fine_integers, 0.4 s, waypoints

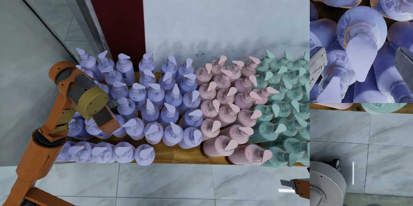R 358 -448 230, 2 4 -100, -1 -100 -4, 84. L 593 176 241, 0 0 -100, -83 -56 -1, 53. Camera 445 24 750, 36 -3 -93, -4 -100 2
35812,-44811,22998,-31002,120,-363,8389,59332,17594,24106,-27746,14641,-50,5274

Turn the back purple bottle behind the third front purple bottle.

35782,-44794,23002,-31012,105,-343,8387,59172,17773,19635,-27705,14650,-39,5199
